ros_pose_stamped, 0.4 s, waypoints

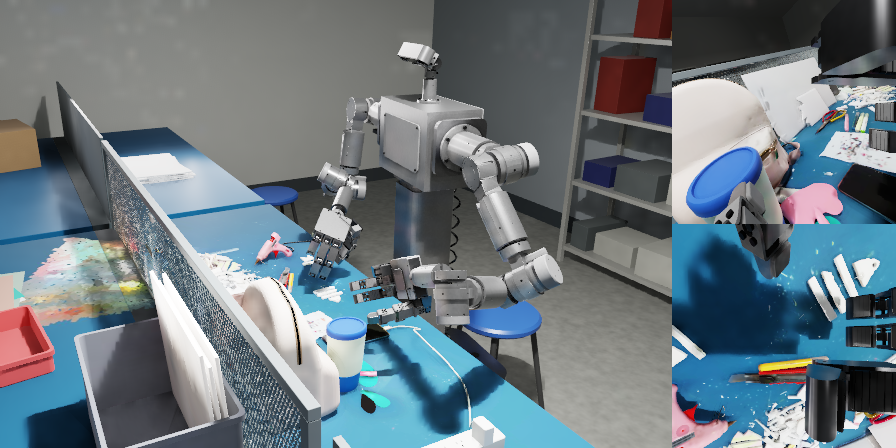R 315 -4 75, 5 -23 -97, -88 -47 6, 73, tips -59 -52 145, -80 -134 144, -57 -155 142, -5 -90 64. L 374 426 168, 94 2 -34, 2 -100 1, 129, tips -62 47 147, -95 192 126, -74 218 119, -11 105 32. Camera 904 1675 855, -32 -88 -34, -94 34 0
right_pose: {position: {x: 0.3152, y: -0.0045, z: 0.0755}, orientation: {x: 0.852, y: -0.510, z: 0.082, w: 0.085}}
right_gripper: {position: 0.0728}
right_thumb: {thumb_x: -0.0593, thumb_y: -0.0516, thumb_z: 0.1452}
right_index: {index_x: -0.0797, index_y: -0.1345, index_z: 0.1443}
right_middle: {middle_x: -0.0566, middle_y: -0.1549, middle_z: 0.1425}
right_ring: {ring_x: -0.0054, ring_y: -0.0900, ring_z: 0.0644}
left_pose: {position: {x: 0.3739, y: 0.4255, z: 0.1675}, orientation: {x: -0.820, y: -0.011, z: -0.573, w: 0.004}}
left_gripper: {position: 0.1290}
left_thumb: {thumb_x: -0.0617, thumb_y: 0.0470, thumb_z: 0.1466}
left_index: {index_x: -0.0948, index_y: 0.1919, index_z: 0.1262}
left_middle: {middle_x: -0.0735, middle_y: 0.2185, middle_z: 0.1192}
left_ring: {ring_x: -0.0111, ring_y: 0.1048, ring_z: 0.0324}

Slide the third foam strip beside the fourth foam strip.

right_pose: {position: {x: 0.3156, y: -0.0044, z: 0.0640}, orientation: {x: 0.852, y: -0.510, z: 0.081, w: 0.085}}
right_gripper: {position: 0.0747}
right_thumb: {thumb_x: -0.0590, thumb_y: -0.0521, thumb_z: 0.1449}
right_index: {index_x: -0.0797, index_y: -0.1344, index_z: 0.1442}
right_middle: {middle_x: -0.0563, middle_y: -0.1545, middle_z: 0.1424}
right_ring: {ring_x: -0.0055, ring_y: -0.0898, ring_z: 0.0638}
left_pose: {position: {x: 0.3738, y: 0.4255, z: 0.1675}, orientation: {x: -0.820, y: -0.010, z: -0.572, w: 0.005}}
